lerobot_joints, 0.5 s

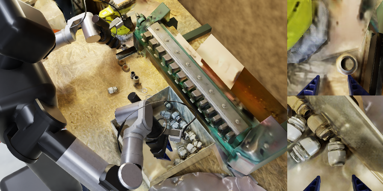R joints -38 -61 47 -116 -29 97 9, 376 -359 69, 35 -47 -81, -69 -71 11, 41. L joints -25 22 -5 -95 8 78 62, 495 277 29, 55 12 -83, 20 -98 0, 38. Camera 41 -701 1281, 27 45 -85, 85 -53 0
{"right_j1.pos": -38.3, "right_j2.pos": -60.8, "right_j3.pos": 47.0, "right_j4.pos": -116.4, "right_j5.pos": -29.3, "right_j6.pos": 97.1, "right_j7.pos": 8.6, "right_grip.pos": 40, "left_j1.pos": -24.8, "left_j2.pos": 21.7, "left_j3.pos": -5.3, "left_j4.pos": -95.2, "left_j5.pos": 8.3, "left_j6.pos": 78.0, "left_j7.pos": 62.4, "left_grip.pos": 37}

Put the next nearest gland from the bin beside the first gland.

{"right_j1.pos": -38.2, "right_j2.pos": -58.2, "right_j3.pos": 48.4, "right_j4.pos": -107.5, "right_j5.pos": -27.5, "right_j6.pos": 92.6, "right_j7.pos": 8.1, "right_grip.pos": 40, "left_j1.pos": -30.5, "left_j2.pos": 20.0, "left_j3.pos": -6.1, "left_j4.pos": -87.7, "left_j5.pos": 7.2, "left_j6.pos": 78.3, "left_j7.pos": 60.8, "left_grip.pos": 36}
